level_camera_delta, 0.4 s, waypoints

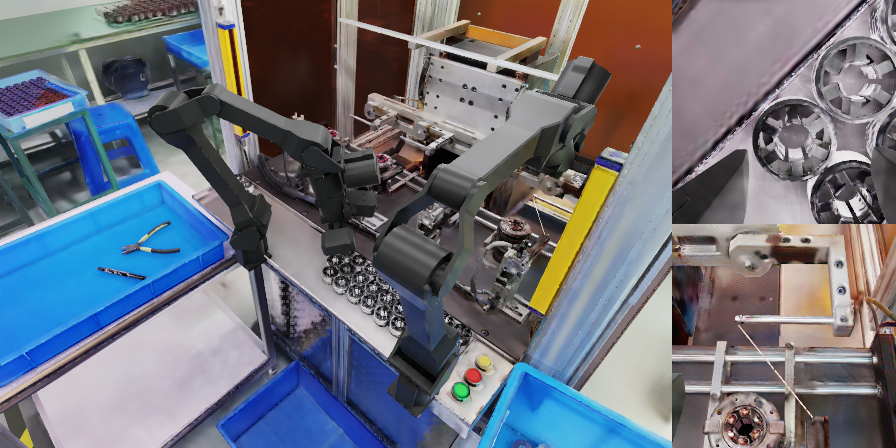R 378 390 600, 52 65 55, 72 0 -69, 86. L 19 606 654, 24 97 1, 3 0 -100, 43. Camera 785, 0 65 76, 100 0 0

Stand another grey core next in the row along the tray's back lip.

R500500500500500500500 L531500478501525500501
